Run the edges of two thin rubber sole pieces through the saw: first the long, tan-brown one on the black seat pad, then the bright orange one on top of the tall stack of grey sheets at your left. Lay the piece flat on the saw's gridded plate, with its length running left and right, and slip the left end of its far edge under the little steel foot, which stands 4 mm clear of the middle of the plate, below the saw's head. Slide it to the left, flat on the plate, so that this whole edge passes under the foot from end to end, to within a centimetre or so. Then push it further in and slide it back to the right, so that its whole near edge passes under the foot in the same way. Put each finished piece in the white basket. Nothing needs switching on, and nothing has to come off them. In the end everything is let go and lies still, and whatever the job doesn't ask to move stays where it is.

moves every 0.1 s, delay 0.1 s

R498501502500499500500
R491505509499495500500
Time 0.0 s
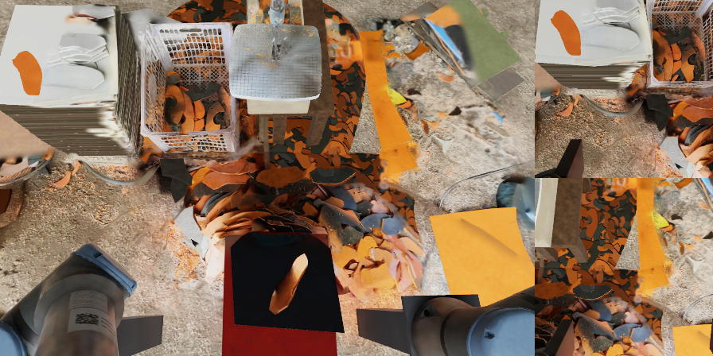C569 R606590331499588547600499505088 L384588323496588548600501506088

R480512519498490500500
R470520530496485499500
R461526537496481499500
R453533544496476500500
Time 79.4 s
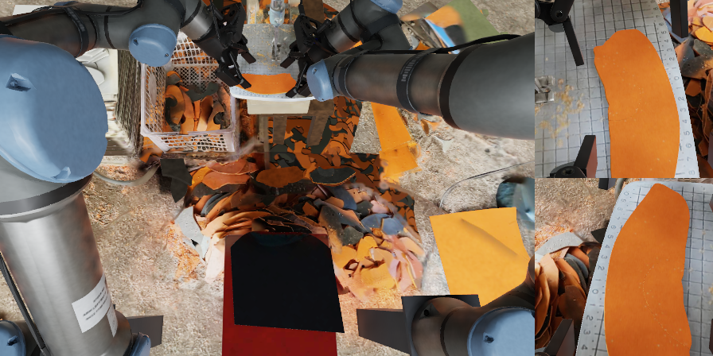C569 R513688386439579491486500599087 L494680387557582492486500401072

R499502500
hold
hold
hold
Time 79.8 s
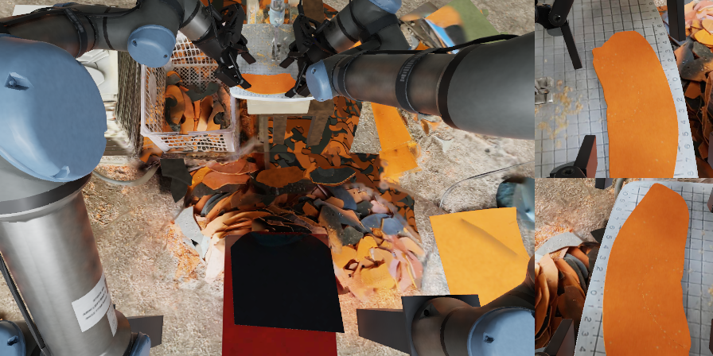C569 R512688386439579491486501599087 L494680387558581492486500401072

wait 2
R500500501500499500491
R500500502500499500491
R500500503500499500492
R501500503
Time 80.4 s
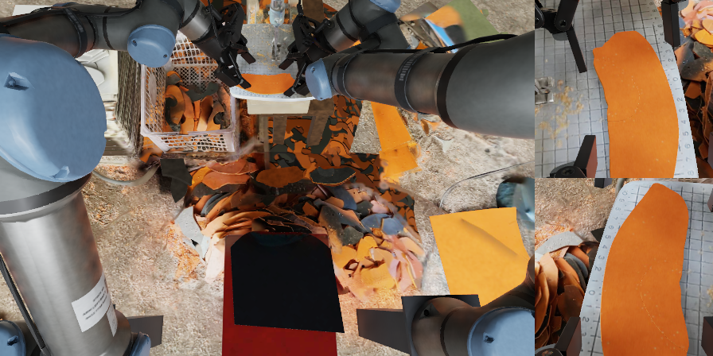C569 R512688387439579491486500599079 L493680387558581492486500401072

R501500502500500500472
R501501500500500500472
R500500500500500500472
R500500500500500500486
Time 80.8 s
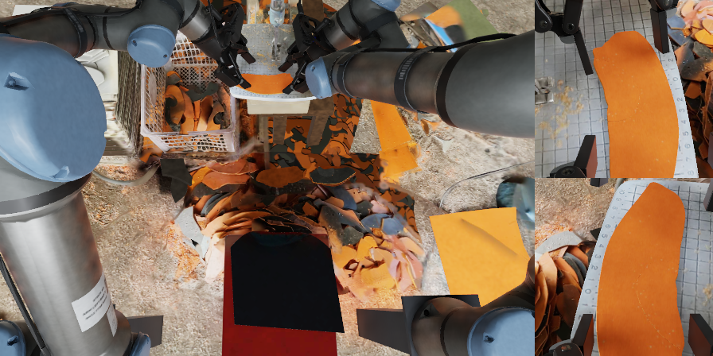C569 R512688388439579491485500599061 L493680387558581492486500401072

R501500499500500500494
R500500500500500500494
R500500500500500500494
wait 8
R500500500
R500501499
hold
hold
hold
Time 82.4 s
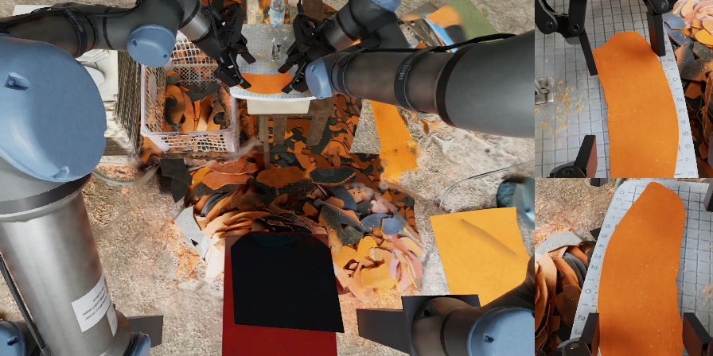C569 R512688388439579491485500599057 L493680387558581492486500401072

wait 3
R502499500 L501501502
R505496500 L501501503
R508497501 L502501504
R509498501 L502502504
R512499501 L503502504
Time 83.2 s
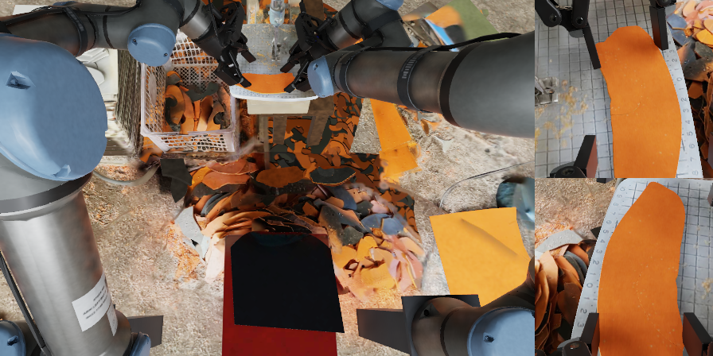C569 R514688388439579491485500599057 L494680388558581492487500401072

R514499501 L503502504
R516498502 L504502504499501499500
R516498502 L504503505
R516498502 L504503505500501499505
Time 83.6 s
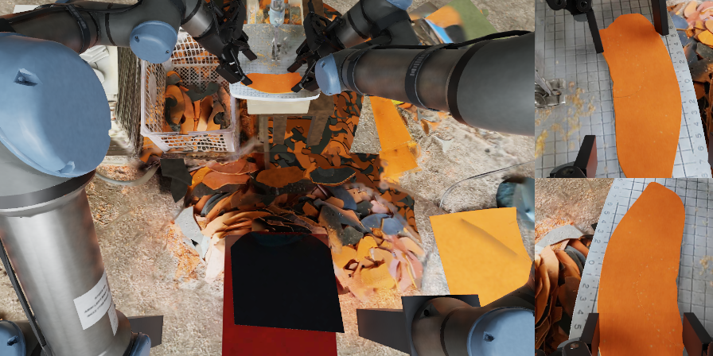C569 R519688388439579491485501599057 L495680390559581492486500401072

R516498502 L503503505500501500505
R516498503 L504503506500501500505
R516497503 L504504506
R515497503 L504504506
